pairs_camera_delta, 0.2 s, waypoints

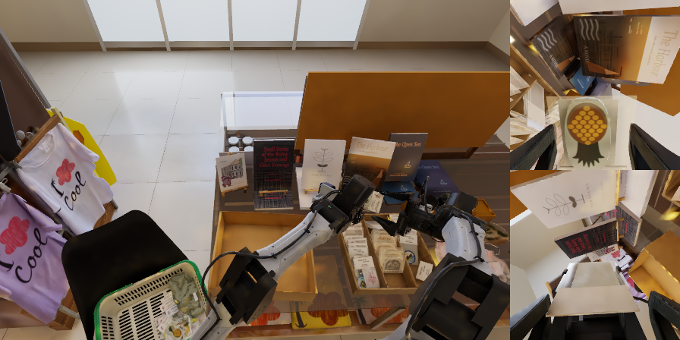R 368 104 795, -68 -29 67, -17 96 24, 76. L 309 82 824, 53 -14 84, 15 -95 -26, 60. Camera 876, 2 -67 -74

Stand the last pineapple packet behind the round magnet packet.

R: position x=+0 y=-2 z=+0 rotation rx=+0.4 ry=+0.8 rz=-0.6 grip=-12 | L: grip=-6
